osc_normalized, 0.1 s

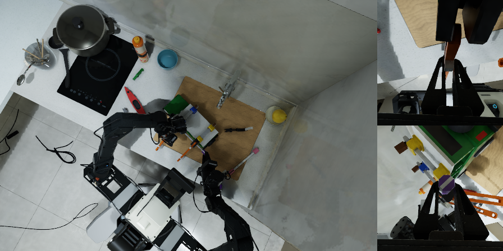R 343 -14 165, 60 61 -52, -68 5 -73, 17. L 294 187 129, -3 -4 -100, -3 -100 4, 8. Camera 237 8 1458, 12 10 -99, 65 -76 1

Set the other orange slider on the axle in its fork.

[0.000, 0.000, 0.000, 0.000, 0.000, 0.000, 1.00, 0.006, 0.004, 0.004, 0.008, 0.001, -0.017, 1.00]
